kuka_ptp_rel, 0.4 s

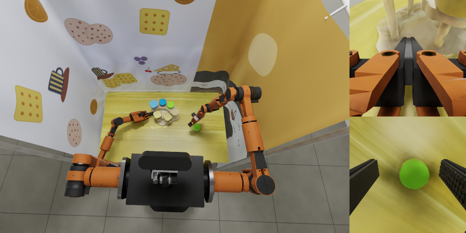R joints 4 97 96 81 -11 9 -22, 431 -175 84, 7 7 -100, 64 -77 -1, 72. L joints -89 -85 104 -90 -54 52 65, 518 164 27, 45 -73 -52, -86 -52 -1, 0. Camera -14 -27 1377, 35 0 -93, 4 -100 1

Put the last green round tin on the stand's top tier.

R: PTP_REL {A1 -0.19, A2 -0.65, A3 -1.98, A4 4.04, A5 4.39, A6 -3.90, A7 -1.11}
R: GRIP(72.6)
